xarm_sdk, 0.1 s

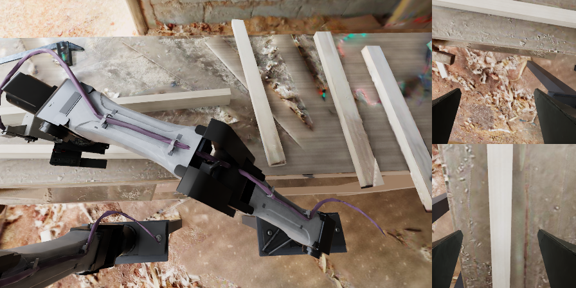R 230 289 74, 2 48 -88, 100 -3 1, 87. L 109 490 225, 57 6 -82, 11 -99 0, 87. Camera 59 5 566, 33 -3 -94, -4 -100 2
right.set_servo_cartesian([230.1, 288.8, 74.5, 179.1, -28.5, 88.9])
right.set_gripper_position(850)
left.set_servo_cartesian([108.6, 489.5, 225.1, -179.9, -35.3, 6.2])
left.set_gripper_position(850)

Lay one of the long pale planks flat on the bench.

right.set_servo_cartesian([232.4, 290.6, 65.1, 180.4, -29.6, 87.4])
left.set_servo_cartesian([108.3, 489.5, 225.2, -179.9, -35.3, 6.2])
